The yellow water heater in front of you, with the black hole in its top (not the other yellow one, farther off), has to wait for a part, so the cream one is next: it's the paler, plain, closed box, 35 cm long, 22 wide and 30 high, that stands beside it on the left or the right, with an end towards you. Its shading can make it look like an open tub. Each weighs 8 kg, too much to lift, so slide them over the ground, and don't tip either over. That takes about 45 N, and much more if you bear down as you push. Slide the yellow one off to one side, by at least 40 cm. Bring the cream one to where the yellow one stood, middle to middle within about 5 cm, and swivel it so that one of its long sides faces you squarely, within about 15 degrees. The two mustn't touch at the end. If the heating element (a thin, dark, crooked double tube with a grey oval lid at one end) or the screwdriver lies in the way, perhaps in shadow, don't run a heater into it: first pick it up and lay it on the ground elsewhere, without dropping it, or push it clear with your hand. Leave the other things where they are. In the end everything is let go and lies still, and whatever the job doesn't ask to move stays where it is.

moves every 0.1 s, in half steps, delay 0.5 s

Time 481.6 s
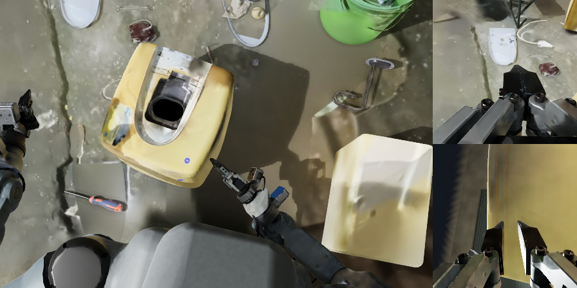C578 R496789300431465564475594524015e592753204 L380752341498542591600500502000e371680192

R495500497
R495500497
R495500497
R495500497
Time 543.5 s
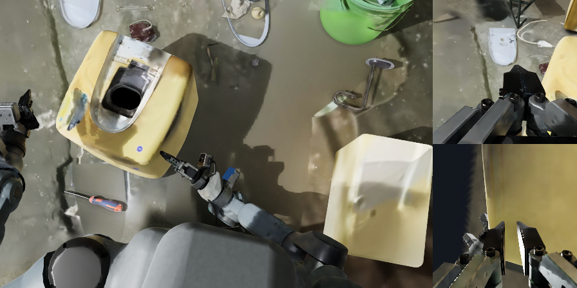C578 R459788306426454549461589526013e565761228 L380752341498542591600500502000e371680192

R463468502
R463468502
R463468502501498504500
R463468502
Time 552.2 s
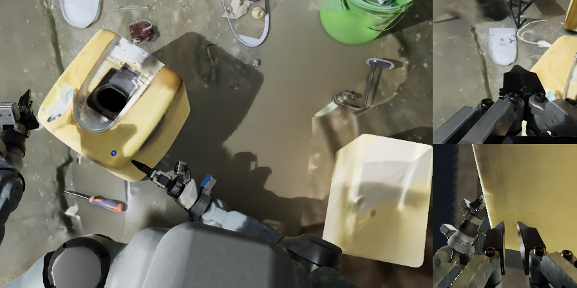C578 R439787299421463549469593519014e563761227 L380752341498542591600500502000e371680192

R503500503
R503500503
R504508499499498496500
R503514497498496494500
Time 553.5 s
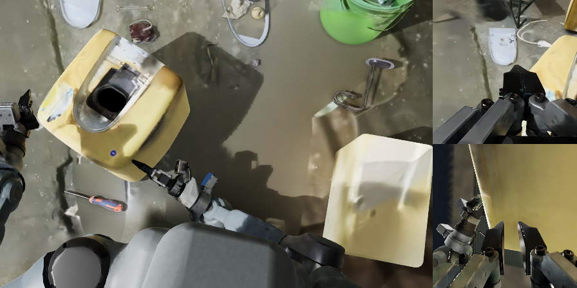C578 R440788300419466548470594517015e564761228 L380752341498542591600500502000e371680192

R481470512
R478470510
R476470511
R476470511501500504500
R476470511
R476470511
R474468512501502504500
R472468512
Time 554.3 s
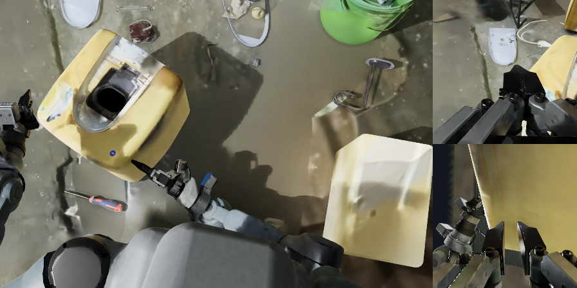C578 R439788300419465547470594518014e564761228 L380752341498542591600500502000e371680192

R475468513501500502500
R475468513
R500500500500500500500
R500500500
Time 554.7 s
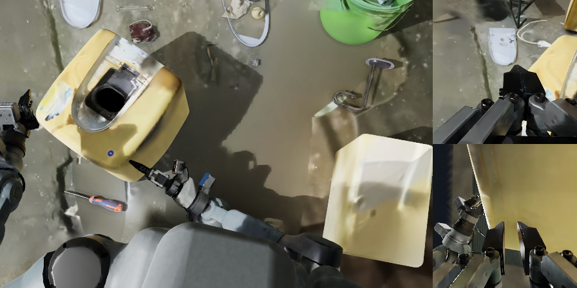C578 R437788299419466547471594517014e563761228 L380752341498542591600500502000e371680192

R509498502
R507500502
R507500502
R503500503
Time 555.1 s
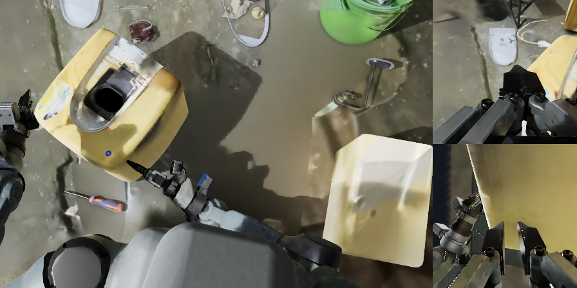C578 R436788299419467548471594516014e563761228 L380752341498542591600500502000e371680192

R503500503
R504506499
R505512495499500498500
R494498502500500500500
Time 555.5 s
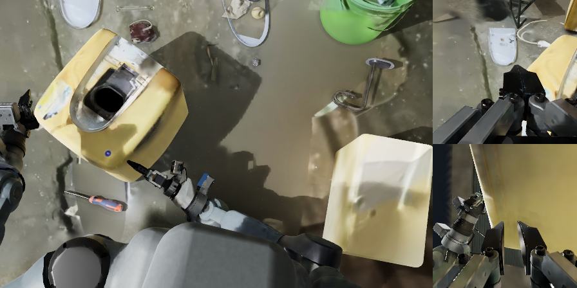C578 R436787299419466548471594517015e563761228 L380752341498542591600500502000e371680192

R484480511501500504500
R484476511
R489478512
R489476513503500503500
R487472514
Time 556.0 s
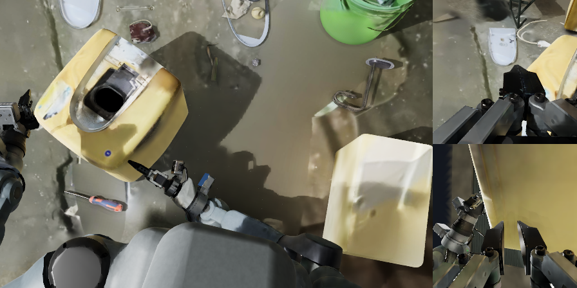C578 R437788299419467548471594517015e563761228 L380752341498542591600500502000e371680192

R487470514
R485468515504502505500
R485468515504502505500
R484468515504502505500
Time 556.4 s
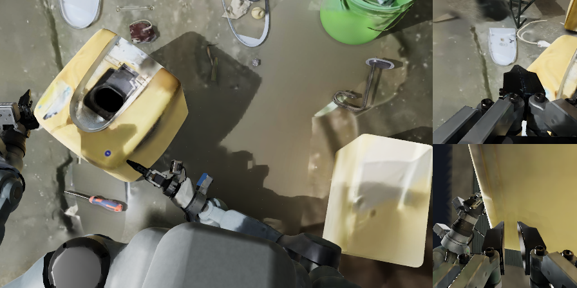C578 R436787299419466548471594517014e562761228 L380752341498542591600500502000e371680192

R482468516
R480468516
R480468516
R480468516501502504500
R480466516
R480466516
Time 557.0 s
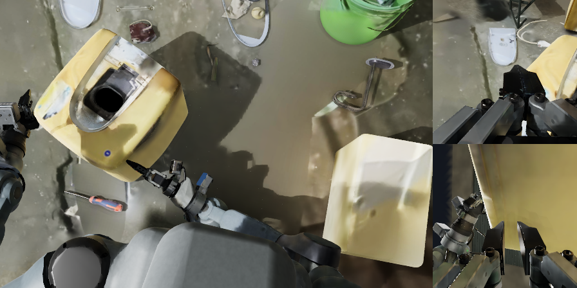C578 R435787299419466547471594517014e562761228 L380752341498542591600500502000e371680192

R480466516501502504500
R476466517
R478466517
R482466518
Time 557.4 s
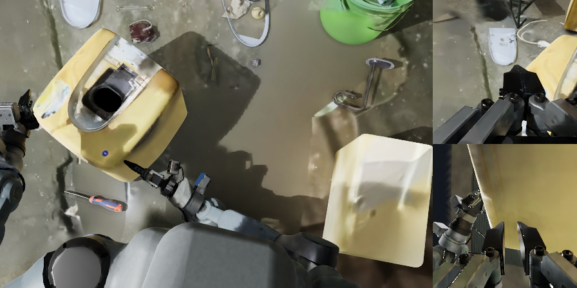C578 R434787299418467547471594517014e561761228 L380752341498542591600500502000e371680192

R489476513503502503500e496496516
R495482510501502502500e499496513
R496488507
R498492507502500499500
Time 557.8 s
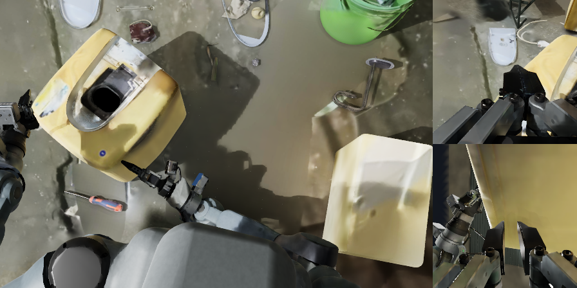C578 R432787299418468547472595516014e561761228 L380752341498542591600500502000e371680192

R499496504
R501500502500500500500
R502506499499500498500
R502506499
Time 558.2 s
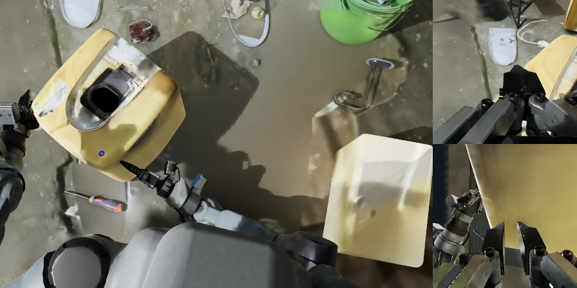C578 R431787299418468548472595515014e561761229 L380752341498542591600500502000e371680192

R502506499
R502506499
R502506499
R502506499
R502504499
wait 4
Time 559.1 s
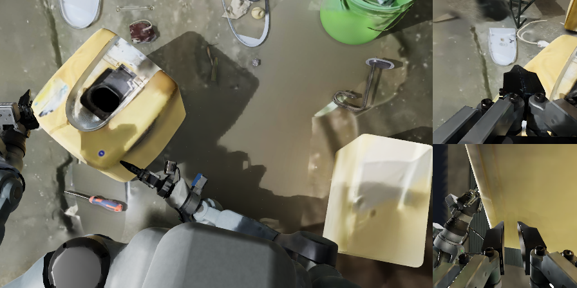C578 R431788299418469548473595515015e561761229 L380752341498542591600500502000e371680192

R505500503498502501500e503500495
R518498513494508500500e510502478
R541498526489518499500e520506453
R567496537485528498500e529506427
R597496547480534497500e538502408
R630494554478540496500e544496392
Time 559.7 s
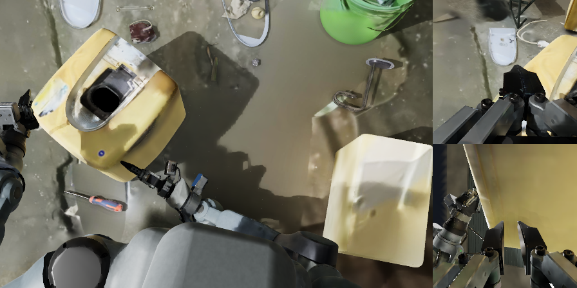C578 R432788299418469548473595515015e561761229 L380752341498542591600500502000e371680192

R665494559477546492500e549486380
R696492552478548488500e551474375
R720486543481548485500e553462374
R737476528482546480500e554450376
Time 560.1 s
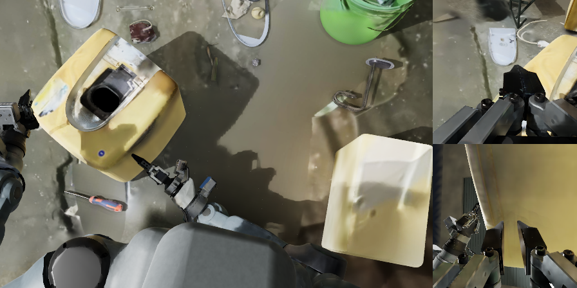C578 R442789305425477562478597510015e566762218 L380752341498542591600500502000e371680192

R739462513483542478500e556438382
R726442498487538477500e553430395
R702428488490532474500e549428411
R672418482493526475500e545428425
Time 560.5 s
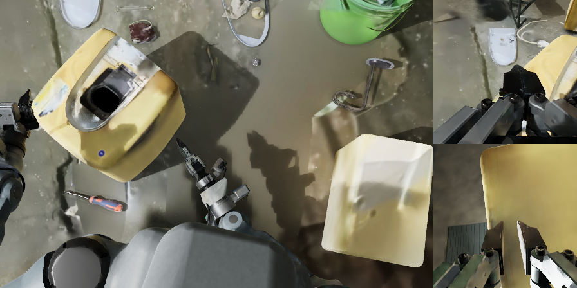C578 R477790317447495585489599499015e577758195 L380752341498542591600500502000e371680192

R638416481494522479500e539434441
R601422481498516484500e531444456
R566436485499508488500e524456468
R538462489500504492500e513472482
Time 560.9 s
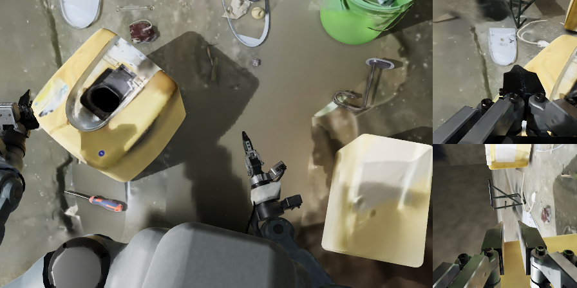C578 R524784319475514596505599487015e588746174 L380752341498542591600500502000e371680192

R515482496e506488492
R501496498
hold
hold
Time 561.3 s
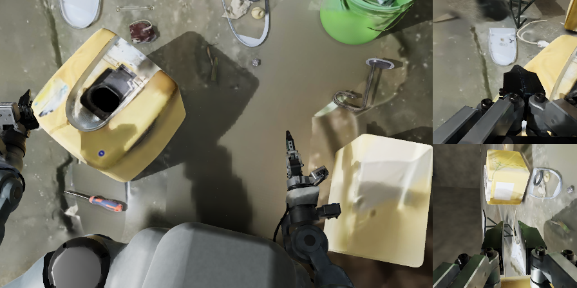C578 R549771316490520597515597482015e595735163 L380752341498542591600500502000e371680192

hold
hold
R524502481
R547504461
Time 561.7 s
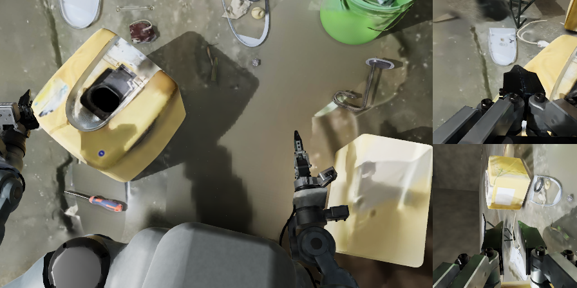C578 R554766315492520598518596481015e597730160 L380752341498542591600500502000e371680192

R560506454498500501500
R539504470
R539502470
R549502461501500502500
R560508454499498502500
R543510467
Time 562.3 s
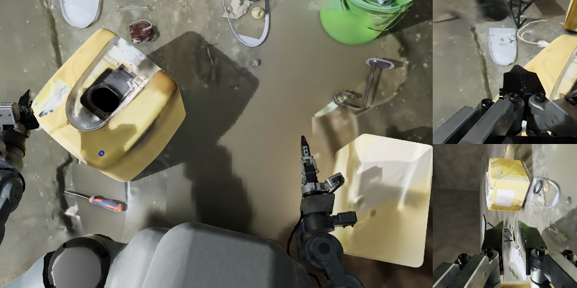C578 R559767310492520598518597481015e600724157 L380752341498542591600500502000e371680192

R544508466
R551504460
R561508453498500501500
R543508467
